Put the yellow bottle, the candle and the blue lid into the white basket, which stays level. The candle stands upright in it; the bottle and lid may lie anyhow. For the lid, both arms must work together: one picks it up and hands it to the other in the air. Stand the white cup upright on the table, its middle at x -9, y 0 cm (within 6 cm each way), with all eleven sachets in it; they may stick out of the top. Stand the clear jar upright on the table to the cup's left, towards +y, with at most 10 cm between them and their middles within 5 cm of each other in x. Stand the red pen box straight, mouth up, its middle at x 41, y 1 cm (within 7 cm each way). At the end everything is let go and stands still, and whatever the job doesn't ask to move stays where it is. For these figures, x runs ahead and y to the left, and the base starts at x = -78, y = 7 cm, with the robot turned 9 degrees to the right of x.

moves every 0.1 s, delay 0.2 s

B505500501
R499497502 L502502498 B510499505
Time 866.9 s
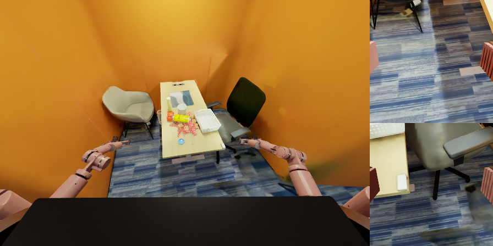C546 R613685382498569572600500503081e617628257 L387685377498569573600501503081e386627251 E500547

R499497502 L502502499 B515499509
L502502499 B518499510
L502502499 B519499511
L501502499 B519499511
B519498511
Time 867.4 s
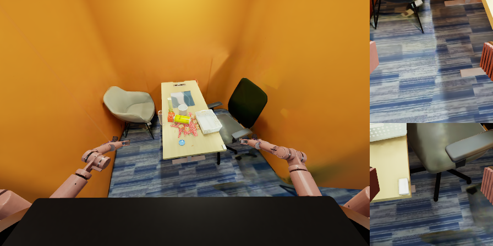C547 R608683382499569572600500502081e611626256 L381683378498568573600500502081e380625252 E500547

B518498512
B518498512
B518498512
B519498511
B519498511
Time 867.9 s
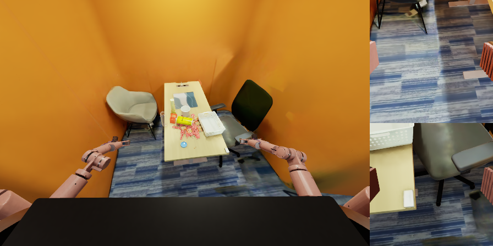C547 R614684382498569572600500503081e618627256 L387684376497569573600501503081e386626250 E500547

B519498512
B519498512
B519498512
B518498512
B518499511
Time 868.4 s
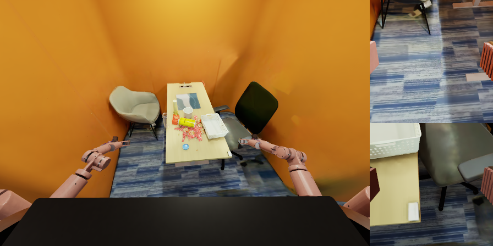C547 R613685381499569572600500502081e616628255 L386685378498569573600501502081e384627251 E500547

B518499511
B519499511
B519499512
B519499512
B519499512
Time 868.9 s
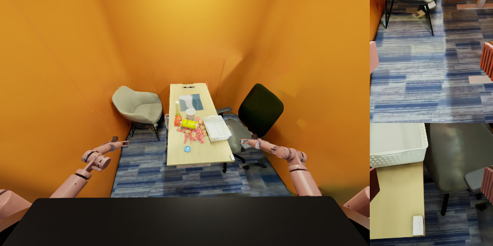C547 R614684384499569572600500502081e617627258 L388685380498569573600501502081e386626254 E500547

B519500512
B519500511
B519500511
B519500512
B519500512
